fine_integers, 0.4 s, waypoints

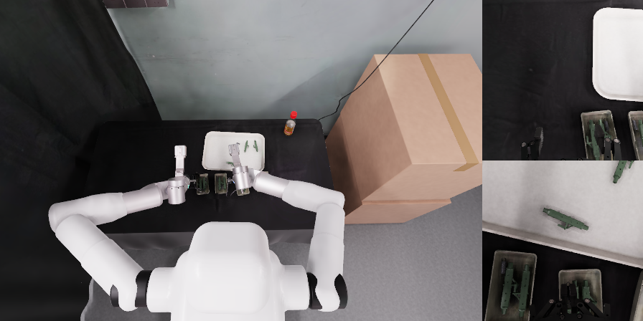R 467 -15 35, 35 7 -93, 21 -98 0, 3. L 461 206 93, 58 5 -81, 8 -100 0, 70. Camera -4 -22 1184, 45 -1 -90, 1 -100 1
46731,-1458,3483,-30364,-3205,-5685,323,46057,20610,9279,-29616,-1167,-9561,6952

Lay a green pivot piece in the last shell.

46673,-1343,3435,-30360,-3193,-5686,1823,46061,20617,9280,-29621,-1166,-9556,7029
